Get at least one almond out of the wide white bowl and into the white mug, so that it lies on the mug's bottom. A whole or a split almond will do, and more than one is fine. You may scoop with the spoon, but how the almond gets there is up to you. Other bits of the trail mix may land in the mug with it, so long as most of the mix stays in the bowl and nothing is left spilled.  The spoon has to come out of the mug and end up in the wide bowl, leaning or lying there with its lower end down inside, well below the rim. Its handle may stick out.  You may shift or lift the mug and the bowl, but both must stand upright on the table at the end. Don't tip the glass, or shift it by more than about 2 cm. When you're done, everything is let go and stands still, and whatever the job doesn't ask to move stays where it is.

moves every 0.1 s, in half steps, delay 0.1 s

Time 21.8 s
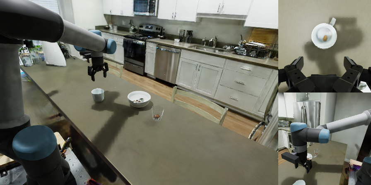C529 R437607488500600500567500575085

hold
hold
hold
hold
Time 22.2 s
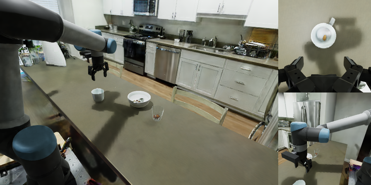C529 R437607488500600500567500575085

hold
hold
hold
hold
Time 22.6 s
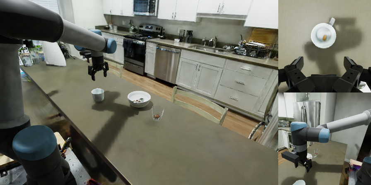C529 R437607488500600500567500575085

hold
hold
hold
hold
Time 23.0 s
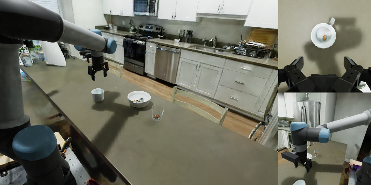C529 R437607488500600500567500575085

hold
hold
hold
hold
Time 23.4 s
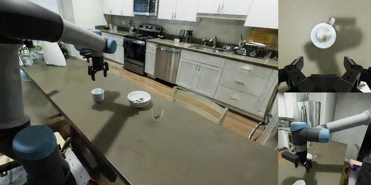C529 R437607488500600500567500575085

done
